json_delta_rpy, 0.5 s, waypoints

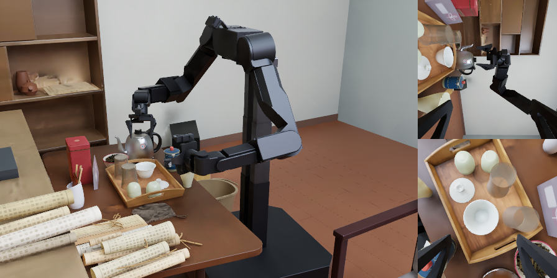R 501 -129 196, 15 45 -88, 94 -33 -1, 83. L 439 217 250, 27 -96 0, 1 0 100, 97. Base. Camera 848 1666 838, -33 -88 -34, -94 35 0

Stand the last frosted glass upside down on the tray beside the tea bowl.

{"right": {"position": {"x": -35.4, "y": -52.9, "z": 31.7}, "rotation": {"roll": -0.1, "pitch": -0.2, "yaw": -0.4}, "grip": 0.84}, "left": {"rotation": {"roll": 0.0, "pitch": 0.0, "yaw": 0.1}}, "base": {"forward": 0.0, "left": 0.0, "turn_left": -0.1}}
